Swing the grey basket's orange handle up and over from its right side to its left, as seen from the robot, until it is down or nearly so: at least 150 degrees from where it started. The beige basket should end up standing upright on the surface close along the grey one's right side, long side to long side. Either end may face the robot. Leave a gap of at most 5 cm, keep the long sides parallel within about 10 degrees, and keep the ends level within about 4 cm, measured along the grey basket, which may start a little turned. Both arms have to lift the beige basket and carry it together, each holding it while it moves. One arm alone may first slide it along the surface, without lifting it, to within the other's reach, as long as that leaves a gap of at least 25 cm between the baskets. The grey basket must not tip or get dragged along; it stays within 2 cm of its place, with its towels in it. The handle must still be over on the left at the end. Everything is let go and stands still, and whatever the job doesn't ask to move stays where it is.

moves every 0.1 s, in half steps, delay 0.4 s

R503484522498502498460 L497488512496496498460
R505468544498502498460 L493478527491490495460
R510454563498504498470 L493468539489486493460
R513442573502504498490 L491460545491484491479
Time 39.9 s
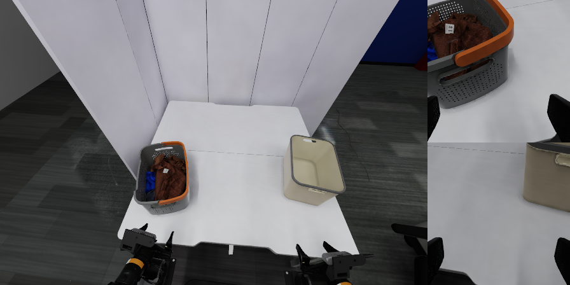C549 R589682281492553585600502508100 L448680296516553583596512474100

R517446578502504498500 L494460549493484493492
R522450580502504496500 L494462551493484493500
R528456581504504498500 L498464553495486493500
R532458581504506498500 L500466554495486493500
R536462580504506498500 L503470556495486493500
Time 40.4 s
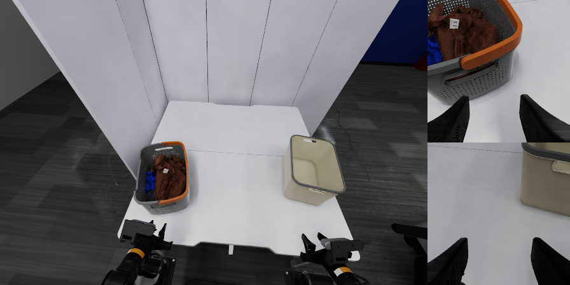C549 R591678290494557582600502506056 L447677301512559580598508480046

R540466582504504498500 L505472556495492493500
R525472557 L509480539500494496500
R527474557506500499500 L511480539500492496500
R534476562504504498500 L509480545498488498500
R545476573502506498500 L507480556498484498500
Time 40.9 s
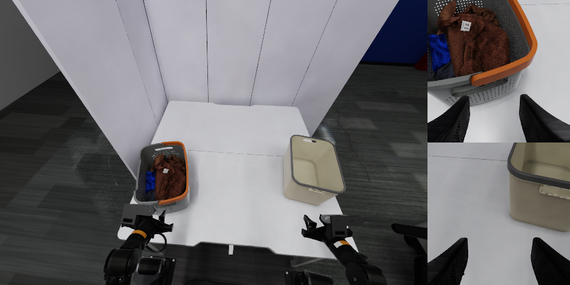C549 R596672305499559581600501501056 L445672311506564576599504489046

R552478578502508498500 L505482558498484498500
R553480576504508498500 L507488556496488498500
R555482576504508498500 L511486557498490496500
R559484574504508498500 L513488559500490496500
R561486573504508498500 L515488559500490496500
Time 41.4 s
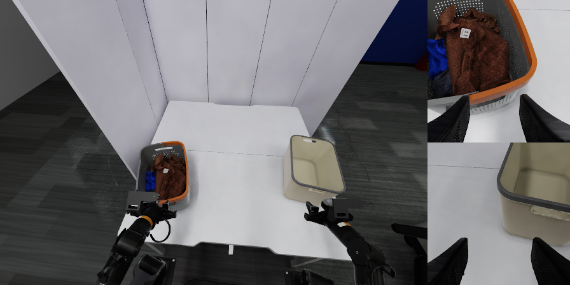C549 R601669315499559580600502500056 L447669319504566575600501493046

R563488571504508498500 L515490559500490498500
R565490569504510498500 L517492558500492498500
R566496567502510498500 L519494558500492498500
R568494564502510498500 L523496558500494498500
R572496562502508498500 L523498558500494498500
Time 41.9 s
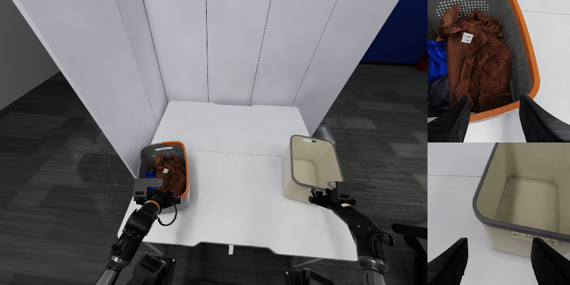C549 R612668331502561579600502495056 L449669330499570571600500501046

R574498560502508498500 L525500557502494498500
R573500558504510498500 L525502557502494498500
R575502557504510498500 L527502555502494498500
R577504555503510496500 L527504555
R579506553502510496500 L528506553502496498500
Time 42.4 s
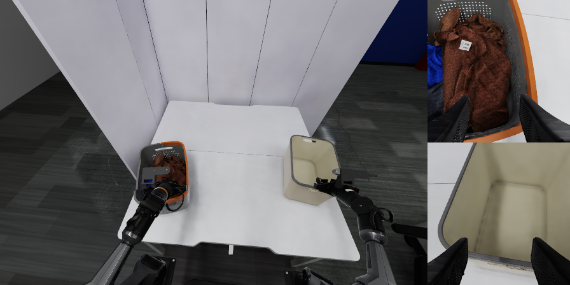C549 R623670342506563578600503490056 L452670340495573569600501506046

R578508549502510496500 L528508553502496498500
R580510545502510498500 L528508553502496498500
R577510539502510498500 L530510553500496498500
R571508536502510498500 L533514555500496498500
R549502524502508496500 L525508539
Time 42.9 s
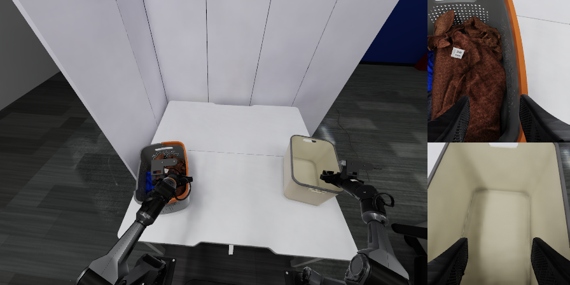C549 R637673354511564576599503484056 L457673351492574566599501511046

R545502521502506496500 L524508535
R544502517502506496500 L524508533504498500500
R546504517502506498500 L524508535
R536502512502506498500 L519504526
R531500510502506498500 L517502522
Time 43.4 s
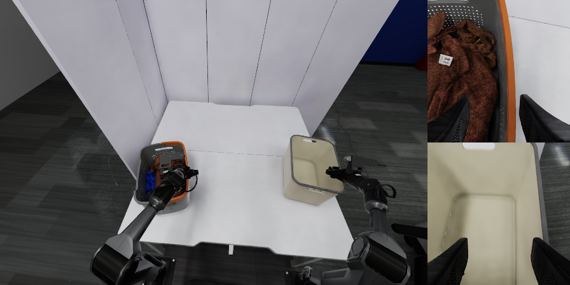C549 R648676360514565575598503480056 L461677360490576564599501514046

R527498511 L517500520502498498500
R529498511502504496500 L519502522
R531500508502504496500 L517502520
R529500509 L514504518
R529500509502504498500 L514504518
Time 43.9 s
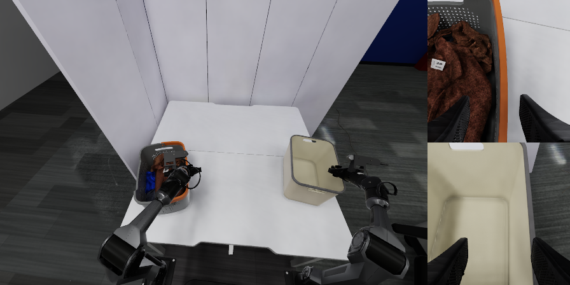C549 R654678363516565574597503477056 L464679365489576564599502516046

R527498509 L514500516
R521496506 L514498512
R515496504 L511494509
R510494503 L509494507
R510494503 L509494507
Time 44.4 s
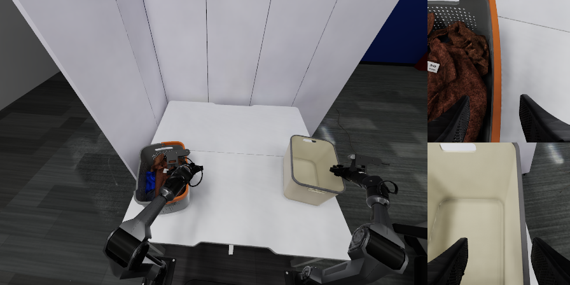C549 R658679364517565574597503476056 L465681368488576563599502517046

R510494503 L509494507
R510494503 L507494505
R508496503 L504496502
R506498501
R504498502
hold
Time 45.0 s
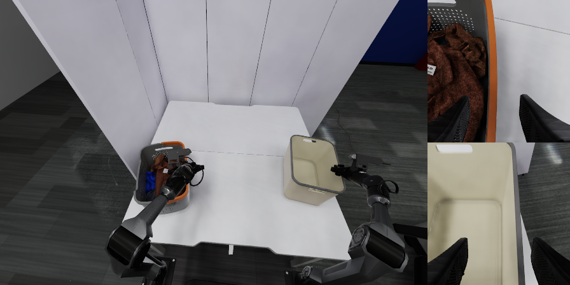C549 R659680365517565574597503475056 L466681369488576564599501517046

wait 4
R512508517494502503500 L499504506
R522516534487502508500 L497508512498500500500
R529524543481502510500 L494510517
R525534541475500513500 L492512519496500500500
R521540542476498515500 L488520534492502499500
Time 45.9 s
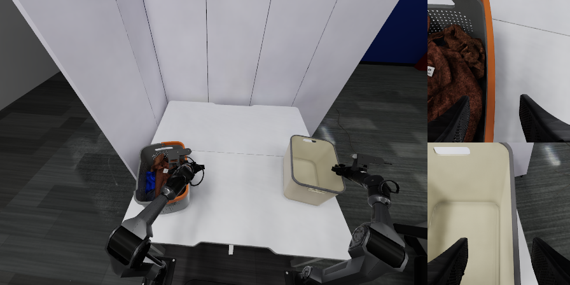C549 R660679365518564574597502475056 L467681369489576565599501516046

R519544542476498515500 L485530546488502497500
R509552525481500512500 L487542542490502497500
R499556510487500508500 L491546529492502497500
R494552501491500505500 L494544519494500497500
R492534501492498503500 L495530511
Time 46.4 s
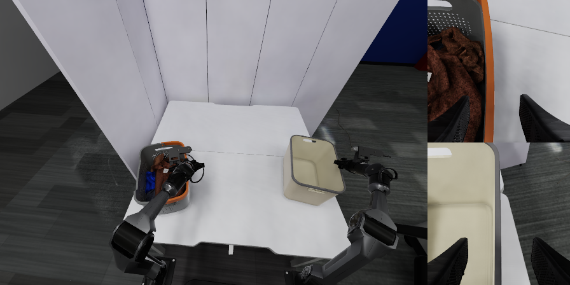C549 R669683375516572568596504473056 L466683374489577563599501516046

R494530501 L494528503
R492526499 L496526498
R492526499 L496530497
R492526499 L494530497
R492522501 L494528497
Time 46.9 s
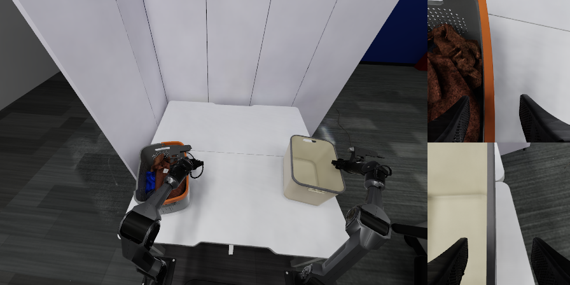C549 R670691377512577562596508472056 L465690379491579560599501515046

R492522501 L492526499
R492524501 L492526499
R492520501 L492520497
R492514499 L492514497
R492508499 L492510497
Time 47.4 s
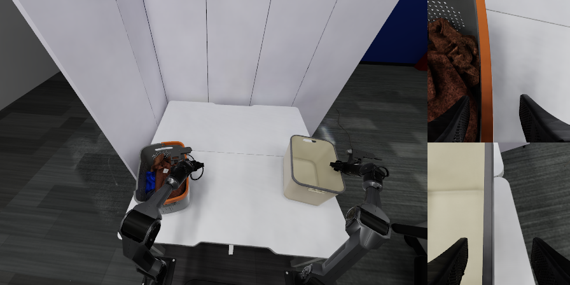C549 R670695377513578562596507472056 L466694379491580560599500514045

R492506499 L492510497
R492506499 L492510497
R492506499 L492510497
R492504501 L492508499
R494500501 L494504499
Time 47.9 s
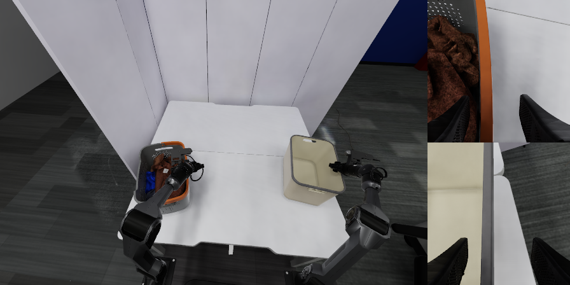C549 R670697377512578562596507472056 L466696379491580560599500514045

R496498500
hold
hold
hold
R492498501502502500460 L498500500500500500460
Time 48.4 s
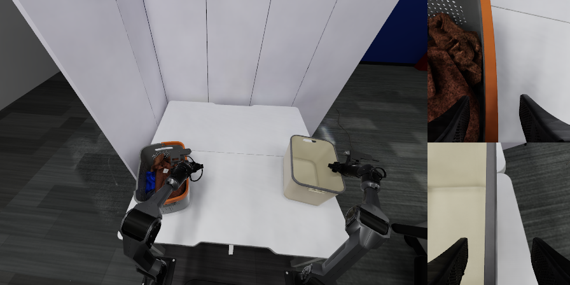C549 R669698377512578561596507473056 L465697379491580559599500515045

R484498500502502500460 L496500500500500500460
R486496502502502500460 L496500500500500500470
R492490501502502500479 L498500500500500500490
R500488500502502500495 L498484500503502488491
R504488500 L498468500505502475491
R504488500 L496450498508502463491
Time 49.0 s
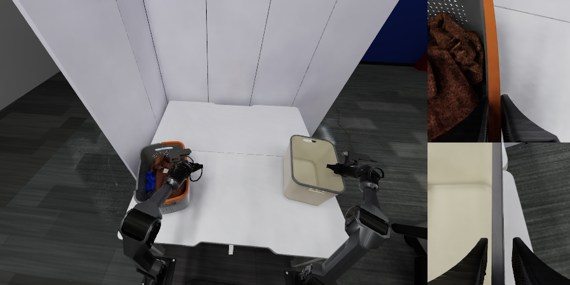C549 R668700377511578561596507473022 L464697379491580559599501515010

R504488500 L494440499509500455491
R504488500 L494456499506500467491
R504490500 L492458497506500469491
R504490500 L491460495506500469491
R504490500 L489460495506500469491
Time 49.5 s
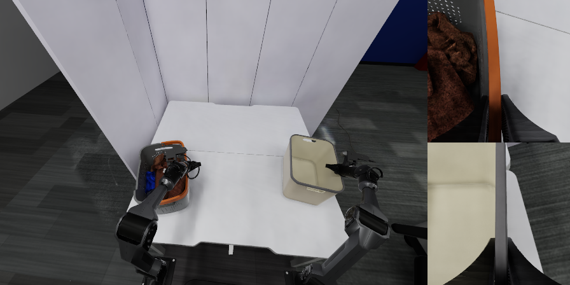C549 R667700377511578561596508472005 L464693379502579561598486515010

R502490500 L493470495503500477491
R504492500 L493476495504500481491
R504492500 L493476495504500481491
R504494500 L493476495504500481491
R504494500 L493476495504500481491
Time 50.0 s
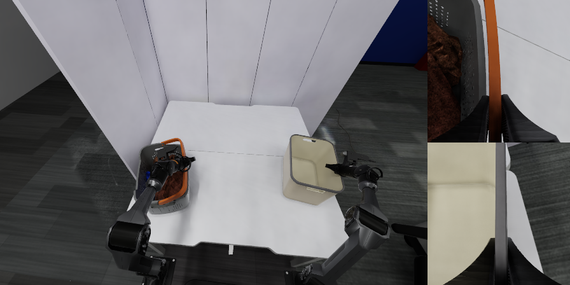C549 R666700377511578561596508472005 L462685379519575564592464515010

R502496500 L493478495502500482491
R502496502 L493478495502500482491
L495482495502500486491
L498488496501500492491
L500492496
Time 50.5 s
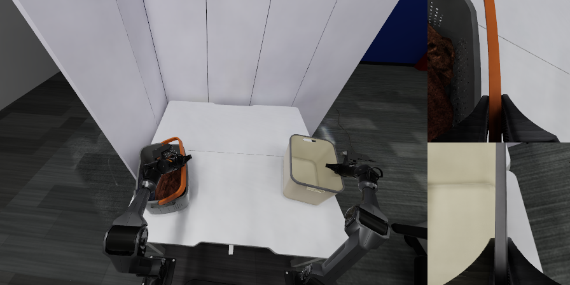C549 R666699377511578561596508472005 L461682379527571565587453514010

L502492496
L502492496
L502492496
L502494496
L502494496
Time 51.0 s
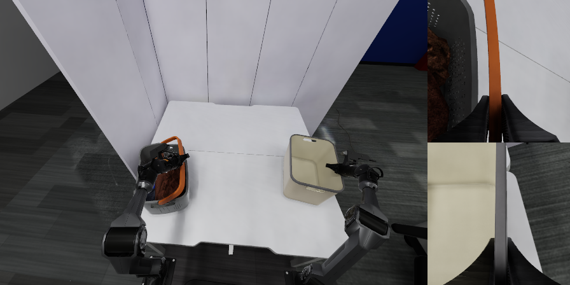C549 R666699377511578561596508472005 L460680378531568566585448513010

L502494498
L502496498
L502496500
L502496500
L502496500
L502496500
L502496500
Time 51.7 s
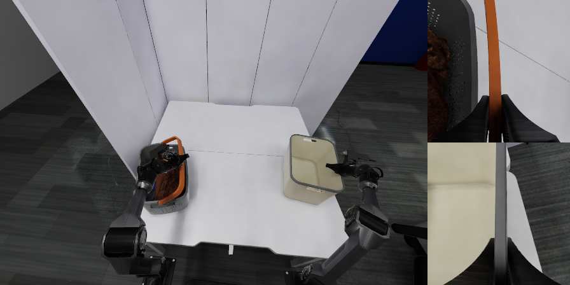C549 R666699377511578561596508472005 L459680378532568566584448513010

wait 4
R492500499 L500508500496500515533
R485502496500498498496 L498520500491500529533
R477502493 L496530500487502544524
R467504492500496498496 L494540503486504552505
R455506493500492500496 L491542505484504554500
R445510494498490500496 L489542505484504554500
R437514491496488502496 L487532506484504554500
R431516492496488502496 L486522504482502554500
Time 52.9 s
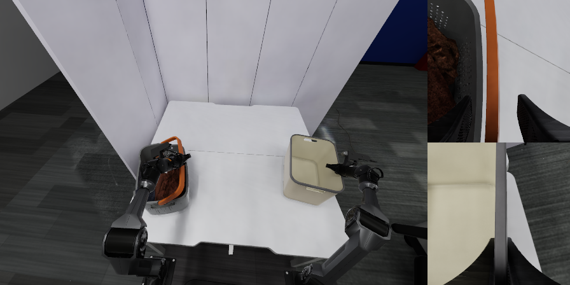C549 R666698376513578562595507471005 L459679377522574564590460516041

R428516490496488502496 L478502503486502550500
R426514489496488502496 L470484500487502544500
R424514489496488502496 L458466499492504531500
R422514487496488502496 L449456498494504521500
R422514485498488502496 L439456495499506510500
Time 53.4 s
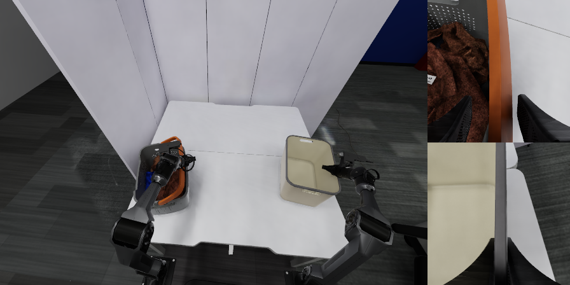C549 R659697374512577562596506473005 L458682377496583556598493517042

R420514485498490502496 L431454492502504502500
R420514485498490502496 L420464491503502496500
R420512485496490502496 L414472490503502492500
R419514483496490502496 L410488489503502490500
R421514481496490502496 L408502491505504487500
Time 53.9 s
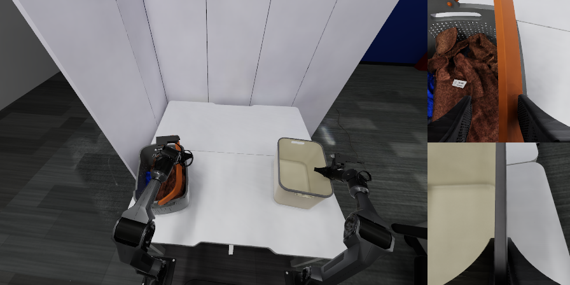C549 R648697372509577563597506478005 L452674377486583554598506517042

R423512481496490502496 L408516491504504485500
R423512481496490502496 L408528491502504484500
R425512481496492502496 L410542491500504482500
R427510481498492502496 L412554490498506482500
R429510482498492502496 L418566490495506478500
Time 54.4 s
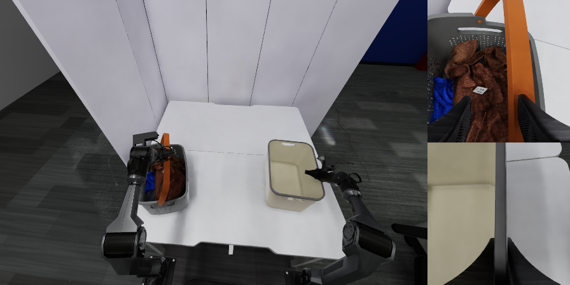C549 R633697369506577563598506484005 L435662374495579561598492518042

R431510482498492502496 L423566493497506476500
R436510484496494502496 L431568494501506474500
R438510483496494502496 L435572494501506474500
R442510483498494502496 L445574494501506474500
R446510482 L453572496501506476500
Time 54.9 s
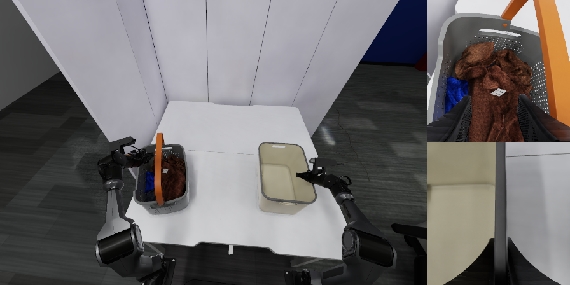C549 R620697366503577564599506489005 L416666370507577564596477518042

R460510489 L472556499500506484500
R467510490 L480554498498504486500
R473508491498498502496 L482554498498504486500
R473508489 L482556498498504486500
R477508491 L486548498499504490500
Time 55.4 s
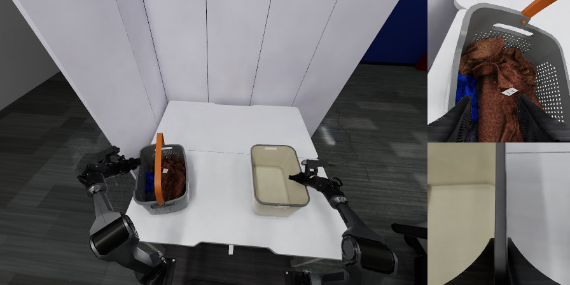C549 R610697363500577563600505493005 L404675368521572566590459516042

R479510492 L490544499497504490500
R481508494 L494542499497504492500
R483508494 L492542499497502492500
R483508494498498502496 L494542497497504492500
R483510492 L492542497499504490500
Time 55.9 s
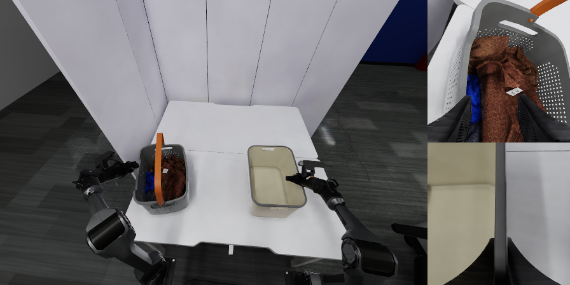C549 R607697362500577563600505494005 L400681368526569567587452515042

R483510492 L494544497499504490500
R483510492 L496542497497502492500
R485510494 L498534498497502494500
R487508493 L500530498
R489508493 L500526498
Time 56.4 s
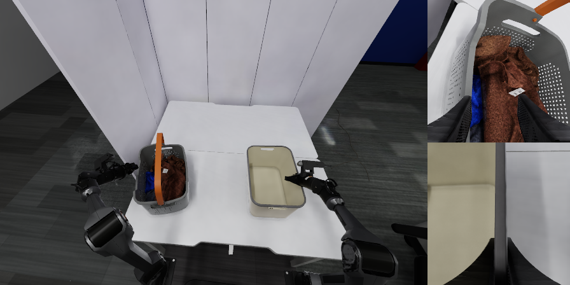C549 R606697362500577563600505494005 L398683368529567568585449515042

R489510493 L500526498
R491508495 L500526498
R494506497 L500526498
R496504498 L498522498
L498514500
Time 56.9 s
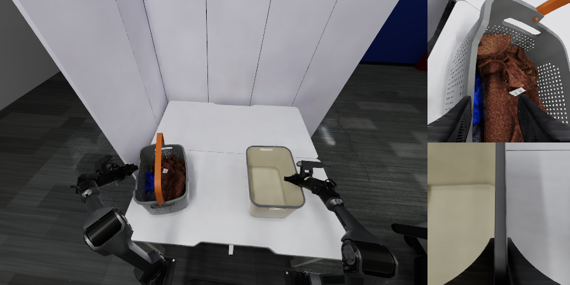C549 R604697361499577563600506494005 L398685368531566569583446514042

L498506500
hold
hold
hold
L496472500500500502500
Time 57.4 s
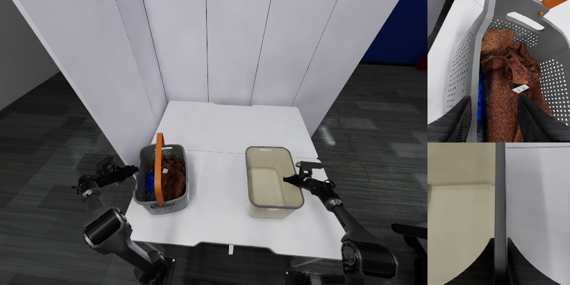C549 R603698361499578563600507494005 L398689367532567567583446514042

L494442501502498504500
L492418499503498506500
L491406495503498506500
L499404492503498510500
L507406491503498512500
L531418490501498522500
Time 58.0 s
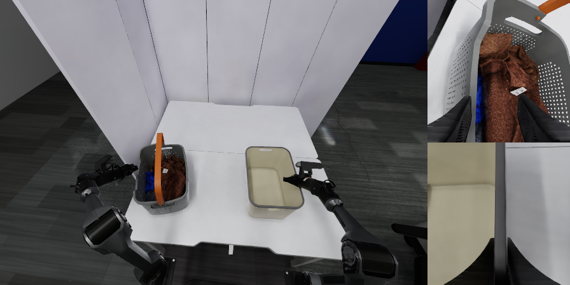C549 R603698361499578563600507494005 L397686368532566568583446514042

L551430490500498530500
L569438490498498536500
L570444492499496540500
L568448492499496540500
L566450492499496540500
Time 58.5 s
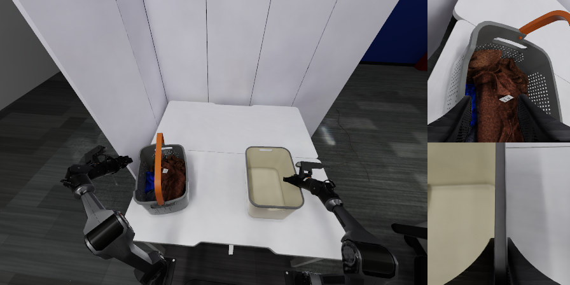C549 R603698361499578563600507494005 L398667367525567570587452515042

L540464495499496528500
L516478496502494516500
L498486500503494508500
L494488501505496505500
L498488500504498503500
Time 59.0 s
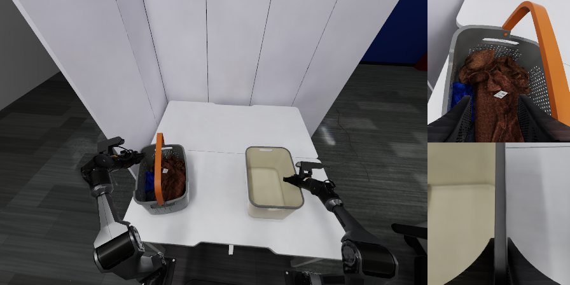C549 R603698361499578563600507494005 L413657366508573568596477514042

L500488500
L500492500
L500494500
hold
hold
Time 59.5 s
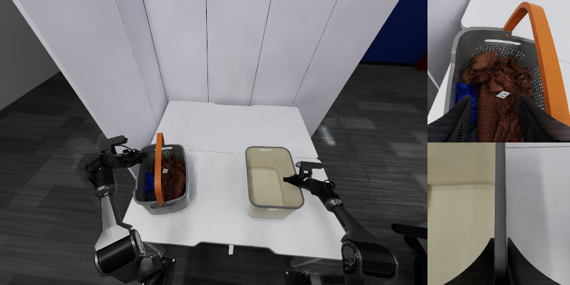C549 R603698361499578563600507494005 L414656366503573569597481516042

hold
L519500504498500504500
L537500508497500506500
L550500510495500509500
L552502512495500507500
L560502513495500509500
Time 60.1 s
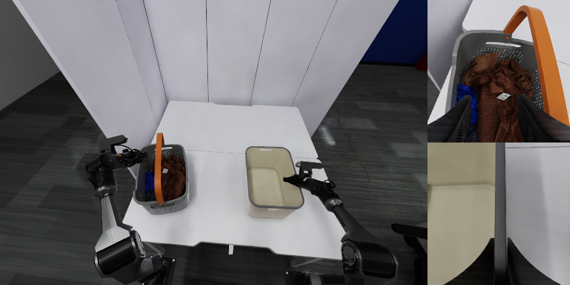C549 R603698361499578563600507494005 L414655366502572569597482516042

L564498516495498511500
L546494513499498508500
L532506516497498506500
L524522519493498505500
L522526519491498505500
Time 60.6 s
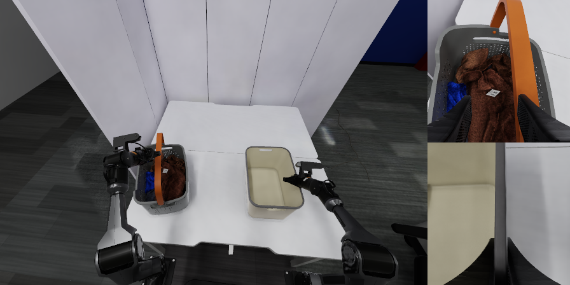C549 R603698361499578563600507494005 L426656368499575566598488515042

L512530519490500503500
L502530516492500503500
L495528513492500501500
L497524512492500501500
L497524510492500501500
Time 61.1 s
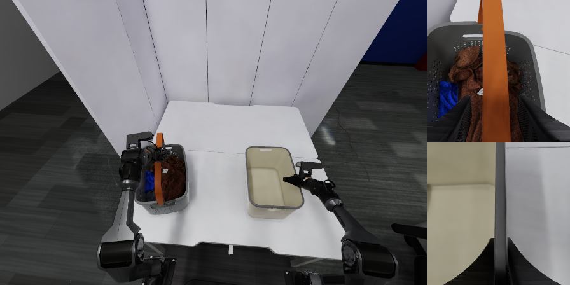C549 R603698361499578563600507494005 L434658371496577564599493515042

L497524510494500501500
L497522510494500501500
L497520508
L497518508
L497512506
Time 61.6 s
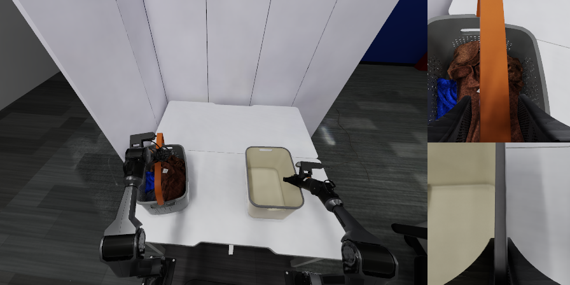C549 R603698361499578563600507494005 L434663373495579561599494515042

L498510504
L498510502
L496510502
L498510504
L498510502
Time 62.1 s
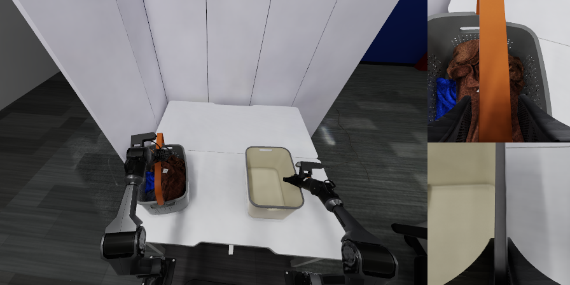C549 R603698361499578563600507494005 L434664374495580560599494515042

L498506502
hold
hold
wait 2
L475500497502500496500
L451500492503500492500
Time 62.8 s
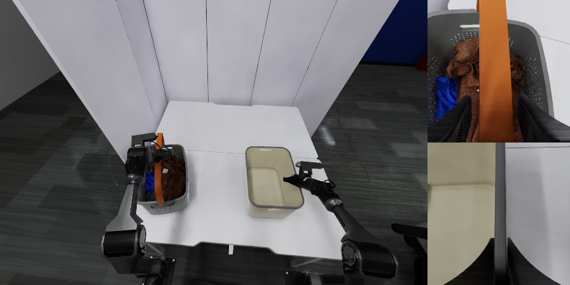C549 R603698361499578563600507494005 L434666374495581559599495515042

L432504488504500485500
L430506486506500479500
L432512486507500477500
L436516486507502475500
L440524487507502475500
L442530489505502473500
L446538488505502473500
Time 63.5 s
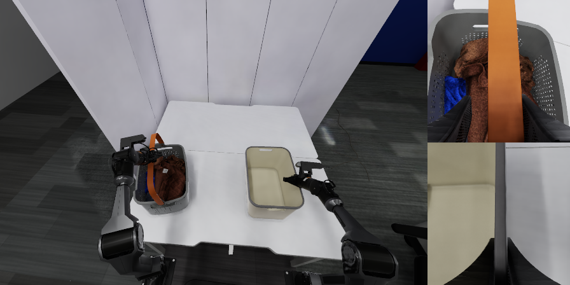C549 R603698361499578563600506494005 L423667372501580560598487516042

L450542488505502471500
L456544489505502471500
L465544490505502473500
L473542491505504475500
L481538492503504477500
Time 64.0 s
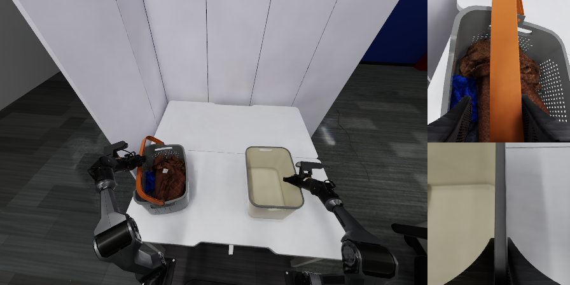C549 R603698361499578563600506494005 L408673370513576563594470516042

L487532493504504479500
L498518496502502486500
L500514496503502488500
L502512496503502488500
L500512496503502488500
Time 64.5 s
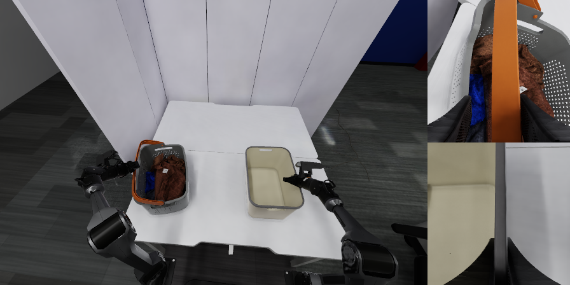C549 R603698361499578563600506494005 L400681369523572565589457516042

L500514496503502488500
L500512496503502488500
L500512496503502488500
L502510496503502490500
L504504498503502492500
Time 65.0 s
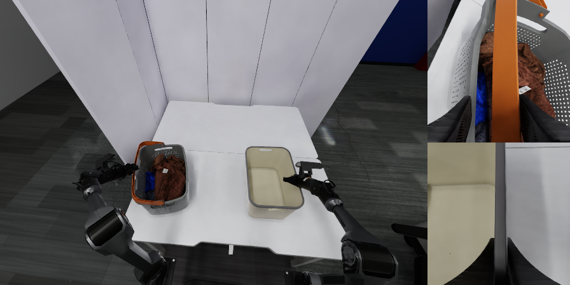C549 R603698361499578563600506494005 L398686368528570566586451515042

L506498497503502494500
L506496497501502494500
L508496497
L508496497
L506496499
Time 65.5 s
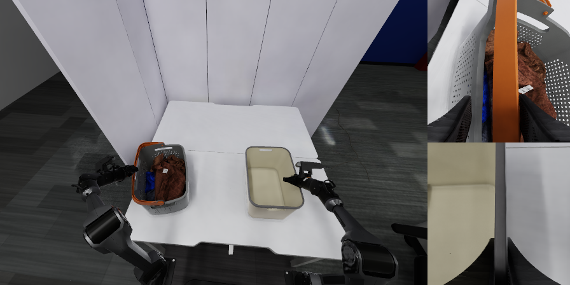C549 R603698361499578563600506494005 L397689368530568566584448515042

L504496500
hold
hold
hold
hold
